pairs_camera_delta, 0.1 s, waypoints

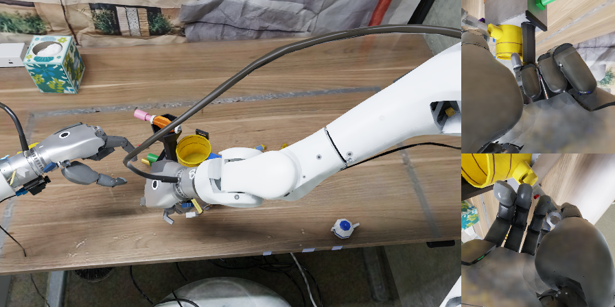R -129 111 821, -10 65 76, -91 -36 19, 24, tips -73 146 234, -74 182 232, -92 134 186, -105 129 163, -107 127 139. L -216 32 794, 51 40 76, 36 -90 23, 39, tips -74 136 220, -73 187 221, -36 153 135, -15 153 131, 1 157 123. Camera 876, 0 -55 -84

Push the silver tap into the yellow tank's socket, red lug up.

R: position x=-2 y=-1 z=-2 rotation rx=+0.1 ry=+1.0 rz=+0.6 grip=-24 index index_x=+0 index_y=+0 index_z=+0 ring ring_x=+0 ring_y=+0 ring_z=+0 | L: position x=+0 y=-1 z=+0 rotation rx=+0.1 ry=+0.2 rz=+0.0 grip=+2 thumb thumb_x=+0 thumb_y=+0 thumb_z=+0 index index_x=+0 index_y=-1 index_z=+0 middle middle_x=+0 middle_y=+0 middle_z=+0 little little_x=+0 little_y=+0 little_z=+0
